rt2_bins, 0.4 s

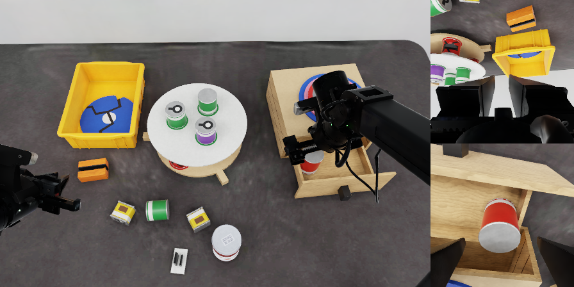R 373 -220 79, 22 6 -97, -26 97 0, 86. L 256 271 203, 68 -19 -70, 27 96 0, 16. Camera 6 -3 734, 51 0 -86, -1 -100 -1

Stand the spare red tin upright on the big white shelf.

0 129 128 119 128 128 128 4 128 128 128 128 128 128 209
